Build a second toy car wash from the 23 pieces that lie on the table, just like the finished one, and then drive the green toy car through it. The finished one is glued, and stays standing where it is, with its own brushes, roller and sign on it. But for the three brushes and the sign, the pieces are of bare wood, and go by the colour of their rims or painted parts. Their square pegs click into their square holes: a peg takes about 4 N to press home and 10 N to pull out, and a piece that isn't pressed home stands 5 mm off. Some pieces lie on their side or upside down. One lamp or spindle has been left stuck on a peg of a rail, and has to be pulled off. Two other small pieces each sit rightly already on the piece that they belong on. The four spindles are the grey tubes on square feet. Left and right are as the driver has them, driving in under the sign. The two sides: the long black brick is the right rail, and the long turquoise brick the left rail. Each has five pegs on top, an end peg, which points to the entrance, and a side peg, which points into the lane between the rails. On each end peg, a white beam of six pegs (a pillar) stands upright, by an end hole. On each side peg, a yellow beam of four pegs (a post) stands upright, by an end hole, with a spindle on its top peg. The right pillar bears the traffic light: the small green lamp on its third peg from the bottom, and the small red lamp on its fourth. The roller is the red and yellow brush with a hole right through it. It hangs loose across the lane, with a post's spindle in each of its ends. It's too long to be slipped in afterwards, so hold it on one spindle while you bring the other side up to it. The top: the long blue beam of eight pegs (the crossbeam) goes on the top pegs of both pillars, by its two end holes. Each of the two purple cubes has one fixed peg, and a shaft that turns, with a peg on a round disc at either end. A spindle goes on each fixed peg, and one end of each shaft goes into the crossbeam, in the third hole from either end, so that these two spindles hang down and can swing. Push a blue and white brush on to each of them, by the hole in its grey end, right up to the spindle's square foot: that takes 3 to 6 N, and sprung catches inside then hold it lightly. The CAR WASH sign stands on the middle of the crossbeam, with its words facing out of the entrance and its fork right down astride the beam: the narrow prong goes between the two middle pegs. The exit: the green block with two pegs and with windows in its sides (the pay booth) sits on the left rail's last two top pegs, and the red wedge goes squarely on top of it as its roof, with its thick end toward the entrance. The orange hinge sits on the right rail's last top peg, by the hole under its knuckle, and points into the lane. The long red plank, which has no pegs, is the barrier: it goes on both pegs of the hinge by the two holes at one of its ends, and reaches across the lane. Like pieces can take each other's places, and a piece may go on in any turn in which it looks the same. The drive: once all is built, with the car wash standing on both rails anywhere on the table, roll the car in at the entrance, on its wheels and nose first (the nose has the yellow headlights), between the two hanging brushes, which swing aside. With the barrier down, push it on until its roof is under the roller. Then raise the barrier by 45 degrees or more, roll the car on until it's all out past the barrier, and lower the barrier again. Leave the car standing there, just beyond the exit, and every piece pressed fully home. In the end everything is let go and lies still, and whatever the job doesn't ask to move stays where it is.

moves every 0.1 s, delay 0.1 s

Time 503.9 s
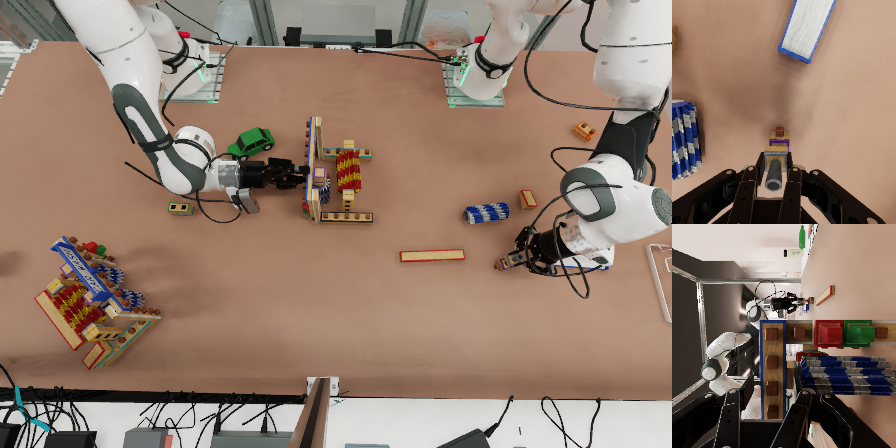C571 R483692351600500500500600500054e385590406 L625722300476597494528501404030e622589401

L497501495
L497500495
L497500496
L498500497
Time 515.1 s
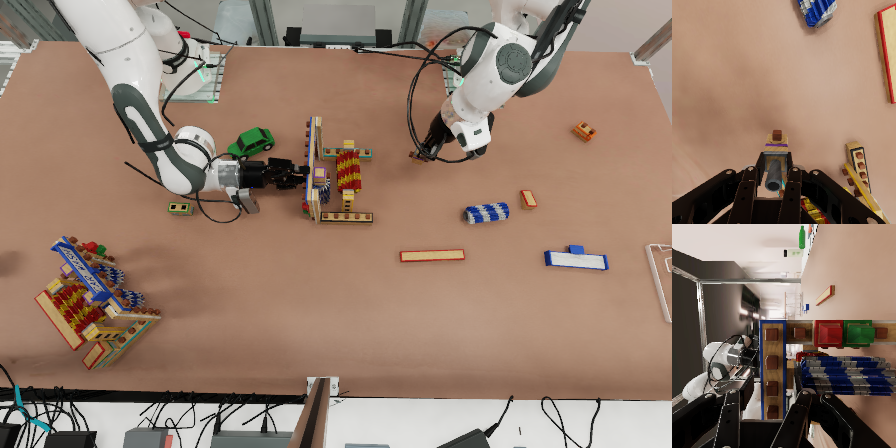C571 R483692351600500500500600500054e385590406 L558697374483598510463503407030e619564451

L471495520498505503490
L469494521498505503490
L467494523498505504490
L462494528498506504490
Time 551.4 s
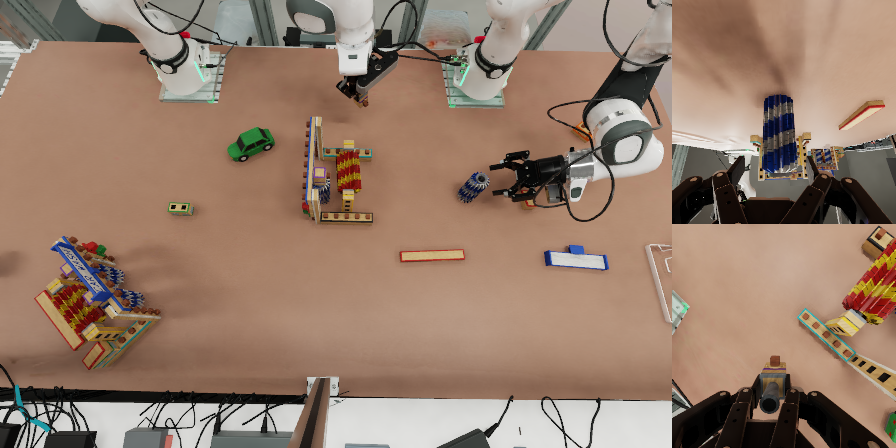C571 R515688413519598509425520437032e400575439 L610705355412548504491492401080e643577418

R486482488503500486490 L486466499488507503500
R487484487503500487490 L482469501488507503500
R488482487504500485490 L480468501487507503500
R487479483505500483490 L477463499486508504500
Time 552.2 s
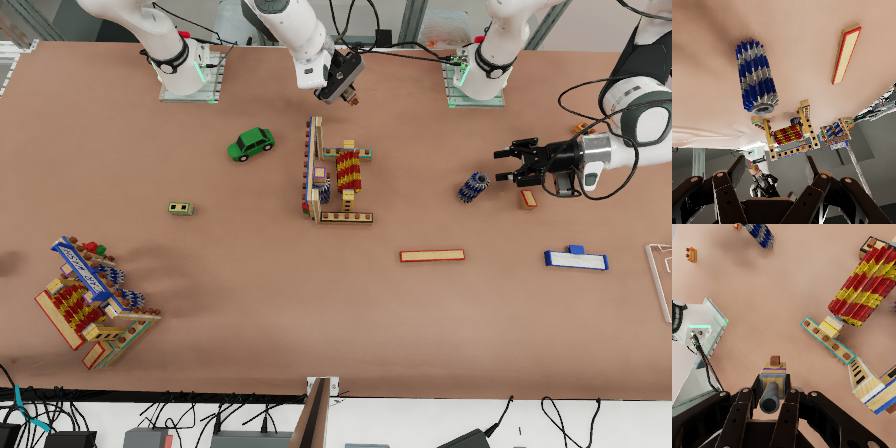C571 R507679407544587520432547444032e386567445 L600685355411545508477471407063e636569431

R488482482502501488490 L472472494487504505490
R486481481502500488490 L467474493487503505500
R487479483503500486490 L463475493486503506500
R486476482505500484490 L456474493485504507500
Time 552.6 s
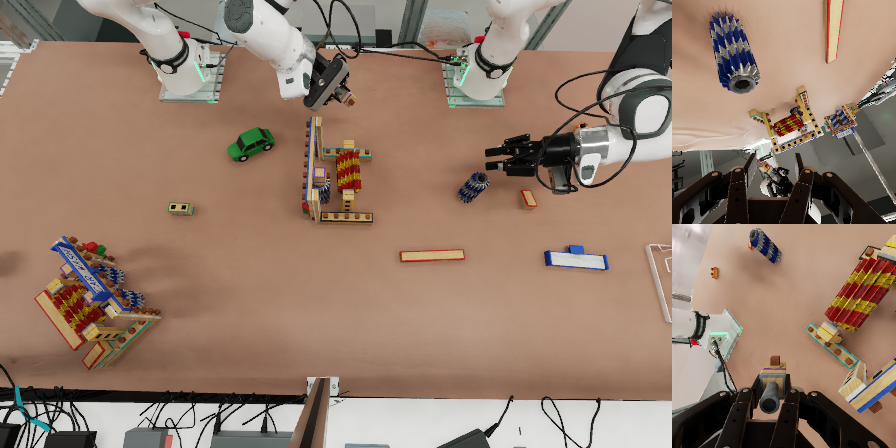C571 R503674402556580523438559448032e383566448 L591677356411544510471461412053e633567435

R487481484503500488490 L465479493487503506500
R486480482503500488490 L464480493487503506500
R486478482504500486490 L462479493486503507500
R485476481505500484490 L457478493485503508500
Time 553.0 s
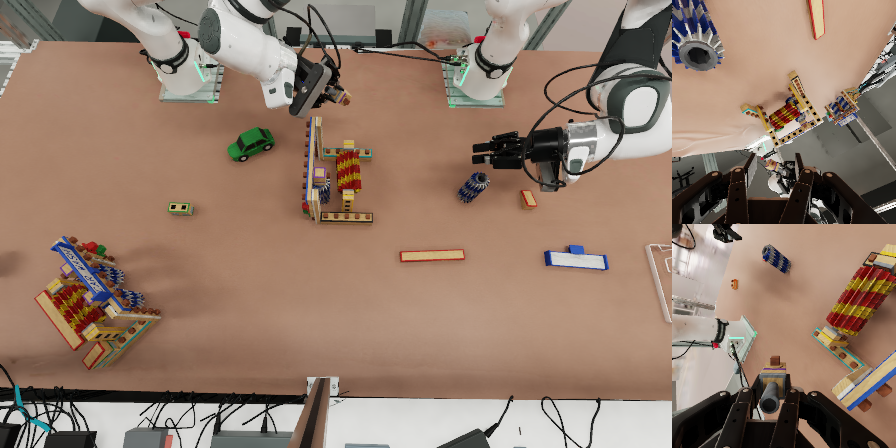C571 R500670398566571526445569453032e380565450 L581672356410542512467451419053e630566439

R487481482503500487490 L465482493488502506500
R486480481503501487490 L463482493487502506500
R486479481504501486490 L462481492486502506500
R485476481505501484490 L457479492484502507500
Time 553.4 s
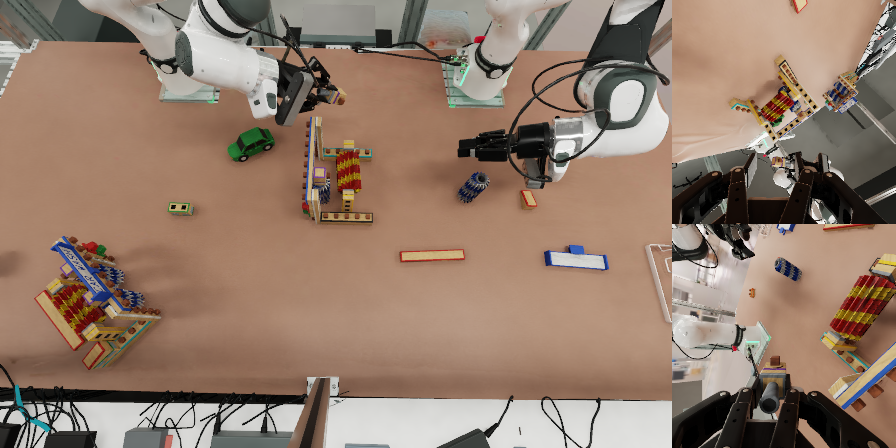C571 R496665394574560530454578458032e378565450 L570666357409539513464442427053e627565441

R487481482503501487490 L465484492487501505500
R486481481504501487490 L464484492486501505500
R486480481504501486490 L462482492485501505500
R485477479505501484490 L457479493484501506500
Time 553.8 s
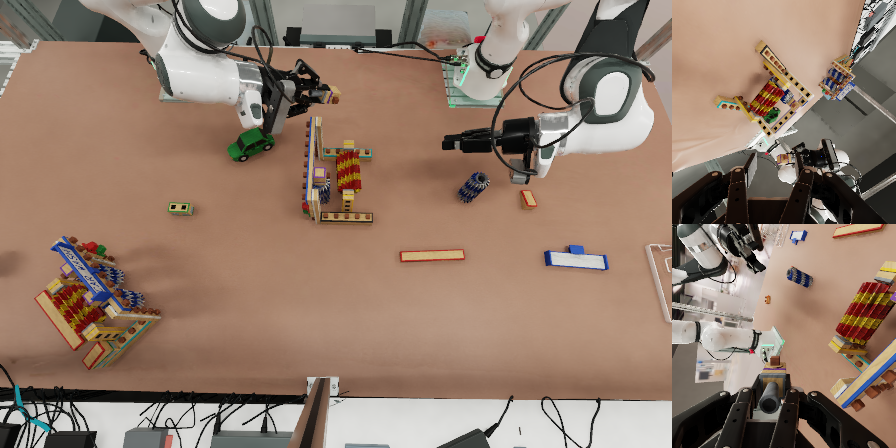C571 R492660390581548533464586464032e377564449 L560662358408537514463433435053e624565444

R488482481503501487490 L466484493487500505500
R487483479504501487490 L464483493487501506500
R487482479505501485490 L463481493486501506500
R486480477506501483490 L458479493484502507500
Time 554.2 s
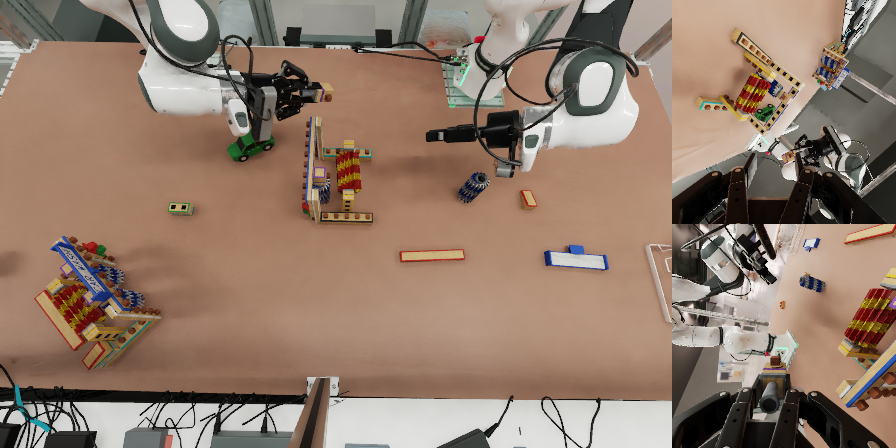C571 R487654386587536535474592470032e375565447 L549657359408535515462426445053e622564446

R489487478504501486490 L465483492487500506500
R489488475505501486490 L463481492487501506500
R489487475506501485490 L461478491486501506500
R489483473507501483490 L456475491484501507500
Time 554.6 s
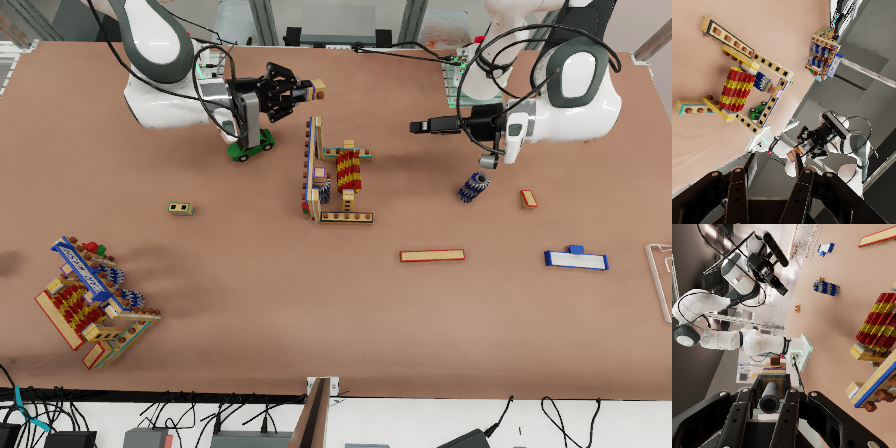C571 R483649383591522536486596476032e374565444 L539653362407534516463419455053e620564449

R491487474505501486490 L463479489487500506500
R491486471505501485490 L461478490487501507500
R491484470505501484490 L460477491486501507500
R489481468506501482490 L455475491485502508500
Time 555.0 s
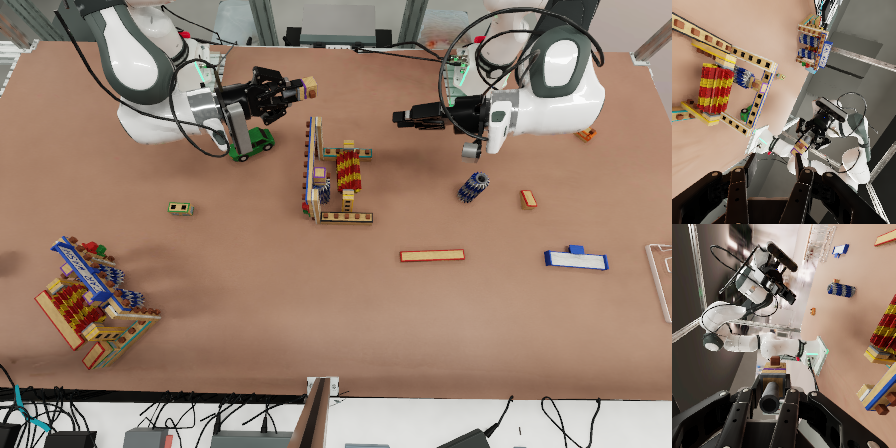C571 R479644380593508537498599483032e373566439 L529648363407532517464413466053e619564451

R491487471505501486490 L463479490488500507500
R491487470505501486490 L461478491488501507500
R492486469505501485490 L459476492487501508500
R492482468506501483490 L454473493485501509500
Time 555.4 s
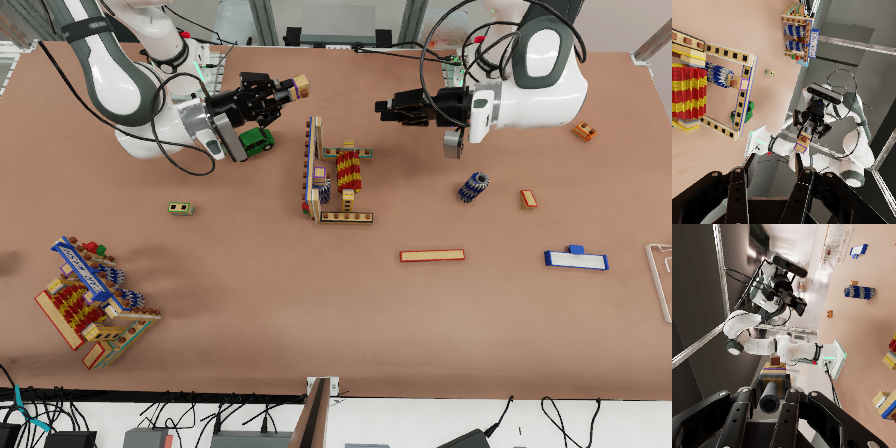C571 R475639375593494537510599490032e372568434 L519643365407531518466409478053e618564451

R494487471504501486490 L461478492488500507500
R501492475503501490490 L460478494488500507500
R509496478501502493490 L460476494487501508500
R514496482500501494490 L458475495486501509500
